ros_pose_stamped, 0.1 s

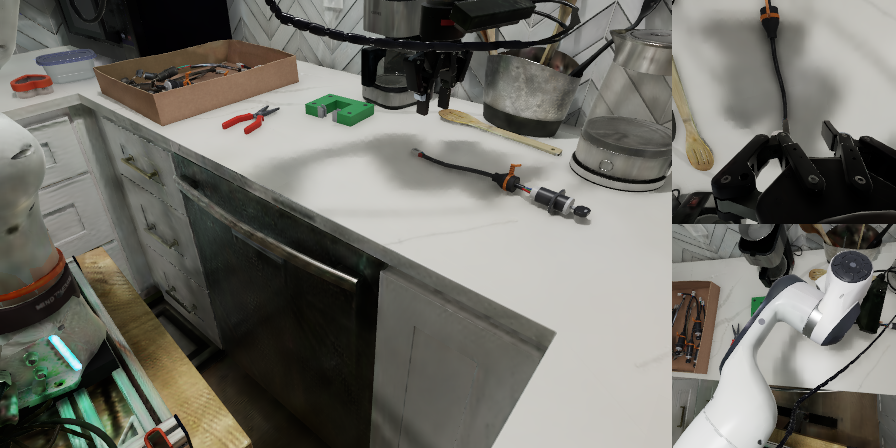R 652 -171 122, 0 -1 -100, -99 13 0, 42. Camera 37 -607 392, 54 61 -58, 75 -67 -2
pose: {position: {x: 0.6521, y: -0.1710, z: 0.1225}, orientation: {x: 0.659, y: -0.752, z: 0.002, w: 0.002}}
gripper: {position: 0.0424}

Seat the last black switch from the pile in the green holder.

pose: {position: {x: 0.6658, y: -0.2107, z: 0.1122}, orientation: {x: 0.685, y: -0.729, z: -0.001, w: -0.002}}
gripper: {position: 0.0421}
